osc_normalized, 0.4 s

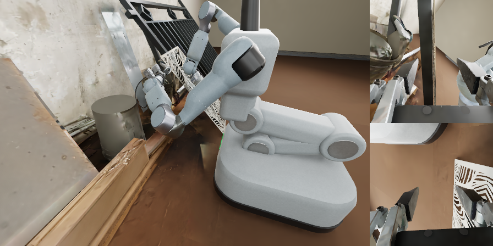R 164 -366 305, -64 -4 -76, 76 7 -65, 59. L 486 -266 528, 11 -99 5, -76 -6 65, 59. Camera 0 819 860, 26 -80 -55, -95 -31 0

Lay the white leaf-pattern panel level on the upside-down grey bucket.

[-0.013, -0.022, -0.008, 0.026, 0.012, -0.018, -0.18, 0.024, -0.236, -0.004, 0.003, -0.001, 0.003, -0.19]
